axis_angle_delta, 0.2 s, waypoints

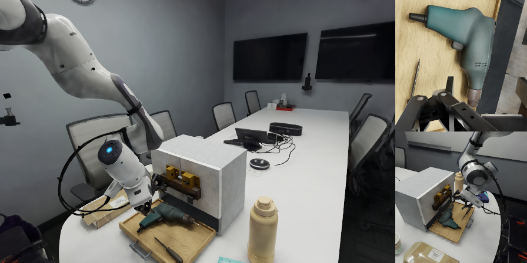R 520 -110 178, 52 10 -85, 85 6 52, 78. Camera 64 -586 664, 81 50 -30, 51 -86 -3

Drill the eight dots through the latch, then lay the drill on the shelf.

position: 3.2 0.1 -4.8; rotation: 0.20 -0.39 -0.90 5.9; gripper: 7.8
